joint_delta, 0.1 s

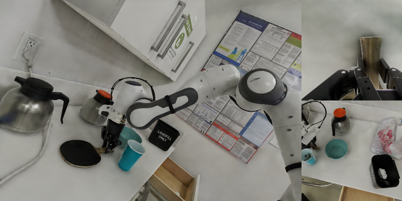R joints 11 44 11 -101 -30 139 -58, 607 199 19, 4 -21 -98, -99 -17 0, 29. Camera 62 665 425, 70 -70 -14, -54 -65 53

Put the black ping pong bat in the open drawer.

R492461511485514475487471
